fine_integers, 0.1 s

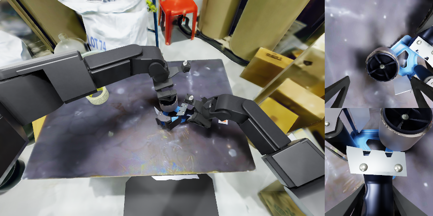R 465 -95 58, 21 49 -85, 92 -39 -1, 40. L 558 0 132, 5 -26 -96, -99 -16 0, 99. Base. Camera 212 24 613, 48 0 -88, -4 -100 -2
46474,-9526,5802,-22991,-15126,-6589,3971,55805,48,13243,22545,-19099,3084,9854,0,0,0

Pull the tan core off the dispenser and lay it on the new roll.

46457,-9532,5777,-22995,-15115,-6583,0,55620,-497,12154,22101,-18941,3281,9998,0,0,0
